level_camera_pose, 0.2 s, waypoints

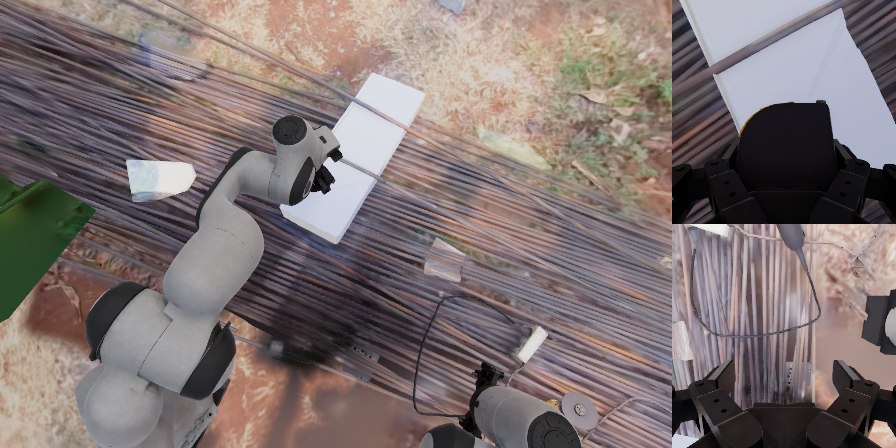R 277 868 -132, 1 100 1, -39 2 -92, 85. L -58 1019 417, 10 99 10, 58 2 -81, 72. Camera 1292, 0 96 26, 100 0 0
R569717217501600501461502408085 L486755354510599510558502419072

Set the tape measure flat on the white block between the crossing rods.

L494756364519596520568501426032
